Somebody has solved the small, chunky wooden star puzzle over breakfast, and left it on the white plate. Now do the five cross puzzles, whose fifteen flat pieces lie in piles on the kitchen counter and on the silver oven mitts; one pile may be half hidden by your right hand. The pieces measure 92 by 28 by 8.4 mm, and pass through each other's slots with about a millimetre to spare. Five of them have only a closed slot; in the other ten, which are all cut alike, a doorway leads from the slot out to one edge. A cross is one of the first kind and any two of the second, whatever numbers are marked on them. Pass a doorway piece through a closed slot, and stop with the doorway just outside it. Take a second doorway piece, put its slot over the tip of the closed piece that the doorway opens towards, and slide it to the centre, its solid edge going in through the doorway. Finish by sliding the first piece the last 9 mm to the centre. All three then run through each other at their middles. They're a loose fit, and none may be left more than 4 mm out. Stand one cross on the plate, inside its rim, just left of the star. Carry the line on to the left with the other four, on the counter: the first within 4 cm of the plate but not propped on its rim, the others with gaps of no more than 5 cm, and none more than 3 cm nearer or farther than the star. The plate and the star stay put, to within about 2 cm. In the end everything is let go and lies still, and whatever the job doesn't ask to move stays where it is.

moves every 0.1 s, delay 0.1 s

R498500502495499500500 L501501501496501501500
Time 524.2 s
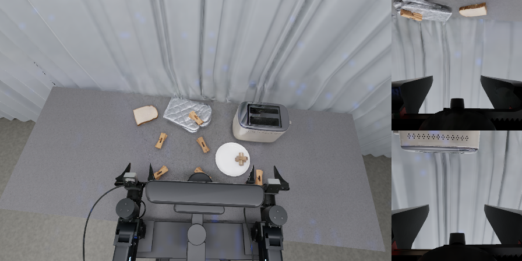C567 R572697296505503600400503505083 L446701299503514599400504503084

R495499504491498499500 L502501503492501503500
R492499509483496498500 L504500507485503506500
R491502513476496497500 L504499511480504508500
R489509520469495496500 L506506519474506510500
R488516525465494494500 L507512525470507511500
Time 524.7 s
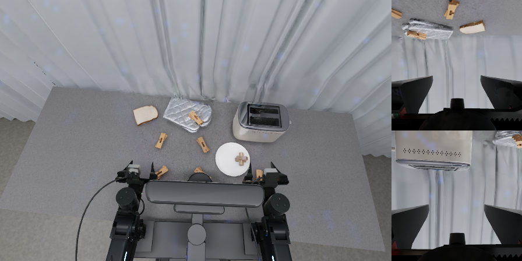C567 R569697300500530595400505498083 L447703302505538592400497507084

R487525528464493493500 L509521530468509511500
R485530529464493493500 L509528532469510511500
R482538529464492493500 L509538532469511510500
R479542529466491492500 L510545531470511509500
R473547526467489492500 L510549526472511507500
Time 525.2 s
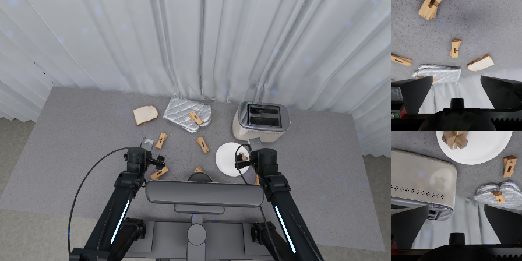C567 R561710316494579561402508481083 L452718317505581558404488525084

R468548523469487492500 L509551521474511506500
R460547517472485492500 L507546514479509504500
R454546512475483492500 L506540509483508503500
R447541505479482492500 L505528505489506502500
R442536499482481492500 L504520503492504501500
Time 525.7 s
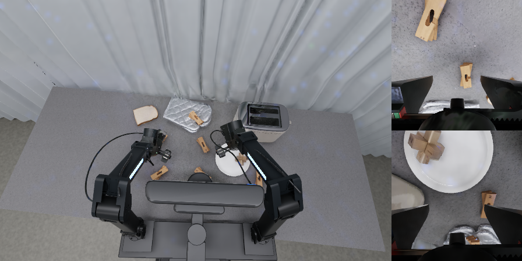C567 R541732328495598519411504455083 L455740324503597525410492542084

R440528492486480493500 L502509502496502500500
R442523488489481494500 L501503501
R451515485492484495500
R460511484494487496500
R474507488496491497500
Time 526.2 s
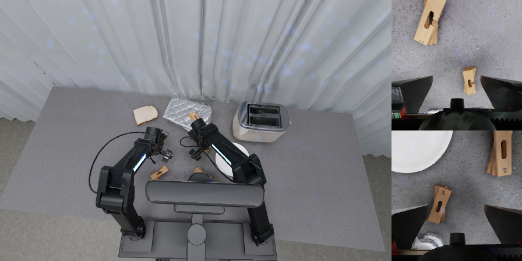C567 R512742326499600502429501429083 L456744325503598521411493545084

R482506490497493497500
R494505494498497498500
R501505496498499498500
R504504498
R504504498
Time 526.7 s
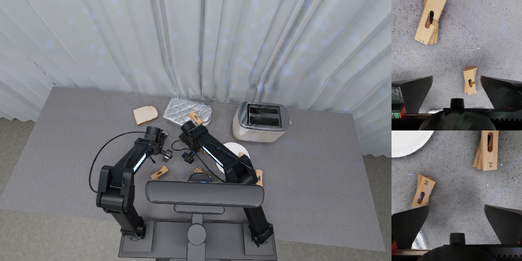C567 R505743324500600501435501424083 L456744325503598520411493545084

R503504498
R503504498
R503503498
R502502499
hold
hold
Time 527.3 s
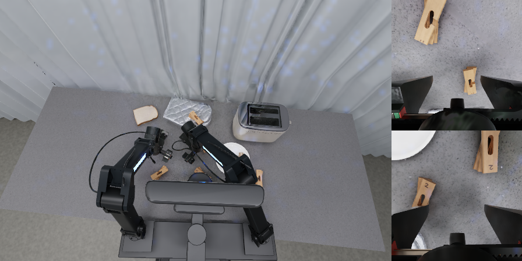C567 R505744323501600499435500424083 L456744325503598520411493545084

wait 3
R499501491500499500500 L498500493497504501500
R499503482500497500500 L495499487495507503500
R499502468500495500460 L492497475492513504500
R497501459501493502460 L488494467489517505500
R499509462502493502471 L487494465488518505500
R500517470502495502490 L488494466489518504500
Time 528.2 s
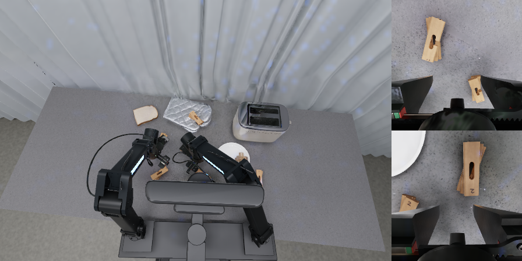C567 R507747309504600497441500419046 L453742316501600509421495561084

R499518486502497502500 L491495475492514503500
R497514497502499502500 L493496482494510502500
R496506503502500503500 L496498490497505501500
R498503501 L497498495
L498499498
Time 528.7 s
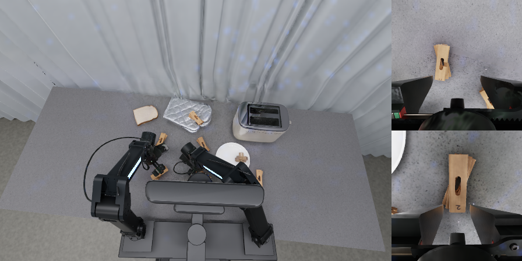C567 R507754303503600499444500417040 L450741307499600499432500573084

L498499499
L498499499
L499499499
hold
hold
hold
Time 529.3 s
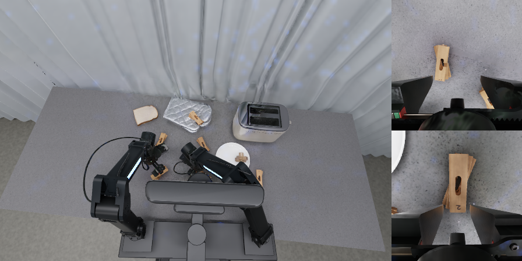C567 R507754303502600499444500417040 L450741307499600499432500574084

R498504500
R497510500501501500500
R497514500
R499515500
R500510500
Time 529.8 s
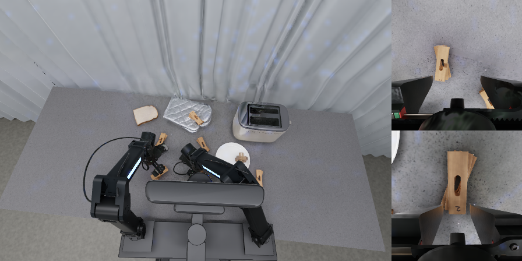C567 R506757303502600499444500417040 L450741307499600499432500574084

R500506500
R500503500
R501503500
R501502500
R501502500
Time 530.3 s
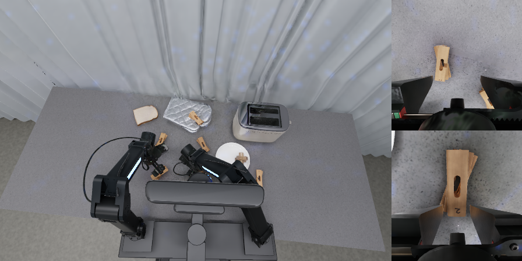C567 R506759303501600500444500417040 L450741307499600499432500574084

R501501499500500499476
R500500500500500500476
R500500500500500500488
R500500500500500500490
R500500500500500500490
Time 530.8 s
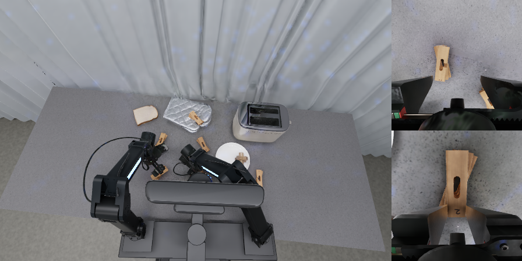C567 R506759303502600499444500417027 L450741307499600499432500574084

R500500500500500500490
R500498500
R500495500
R500489500
R500482500
R494475508502509507490
R490473516504517513490
R486481528504530524490 L505502499500502500500
R483489536505538531490 L511504499500504500500
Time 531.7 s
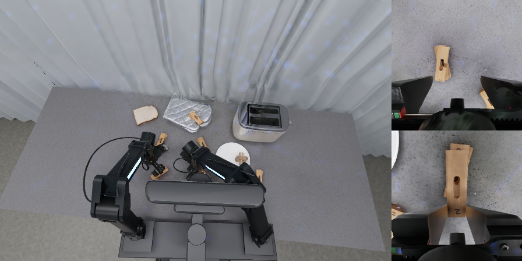C567 R505751306492600503432497427027 L450741307499600499432500574084

R483489541503541537490 L522509499500508500460
R484484543503540540490 L529512498500510499460
R490478541501538542490 L525517497500509499470
R496474539500535542490 L519519498501506499489
R503468532498530543490 L510517500501503499500
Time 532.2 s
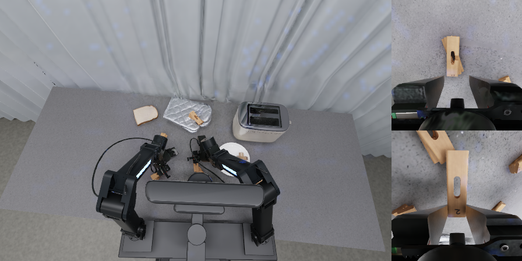C567 R502749322449582525414453480027 L460746305498600499443500582042

R509464526498526543490 L505514502
R514461516498520541490 L502508502
R517459509498516540490 L502504501
R516462501499510533490 L502502501
R515466496500506527490 L501501501
